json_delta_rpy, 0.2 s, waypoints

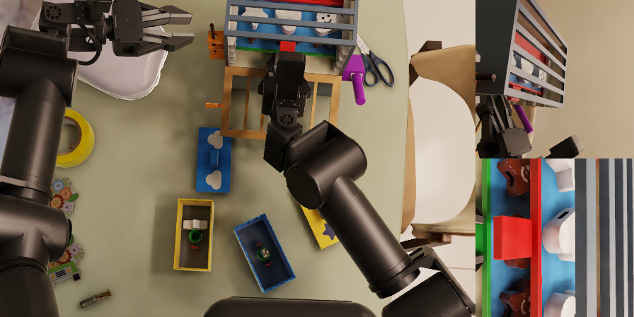R 585 -23 155, 87 -3 -50, -3 -100 0, 28. L 591 162 272, 17 -95 -26, -98 -18 0, 29. Camera 163 45 1168, 22 1 -97, 5 -100 0

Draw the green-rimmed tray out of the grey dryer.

{"right": {"position": {"x": -61.7, "y": 2.7, "z": 0.4}, "rotation": {"roll": 0.5, "pitch": 0.3, "yaw": 0.0}, "grip": 0.00}, "left": {"position": {"x": 0.3, "y": -0.1, "z": -0.5}, "rotation": {"roll": -0.1, "pitch": 0.2, "yaw": -0.1}, "grip": 0.28}}
